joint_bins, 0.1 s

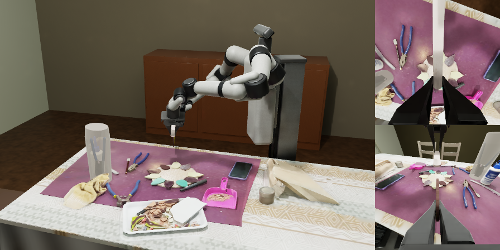R joints -17 59 -42 -103 35 -17 -50, 407 -66 117, 10 96 -25, 99 -10 1, 6. L joints -50 64 -51 -121 1 33 -70, 427 159 186, 1 -25 -97, -99 11 -3, 18. Camera 537 1797 820, -10 -93 -34, -99 11 0

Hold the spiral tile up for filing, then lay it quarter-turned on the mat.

128 128 128 128 128 128 128 0 128 128 128 128 128 128 128 14
